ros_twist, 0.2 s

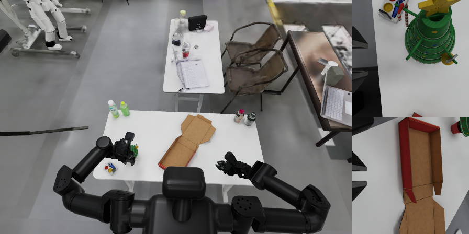R 343 -245 157, 41 58 -71, 82 -58 0, 15. L 324 313 189, -1 1 -100, -11 -99 -1, 34. Camera -103 28 1376, 55 1 -84, 3 -100 1

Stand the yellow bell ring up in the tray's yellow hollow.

right_twist: {linear: {x: 0.000, y: 0.000, z: 0.000}, angular: {x: 0.00, y: 0.00, z: 0.00}}
right_gripper: {position: 0.016}
left_twist: {linear: {x: 0.071, y: -0.121, z: 0.028}, angular: {x: -0.02, y: 0.01, z: -0.69}}
left_gripper: {position: 0.036}
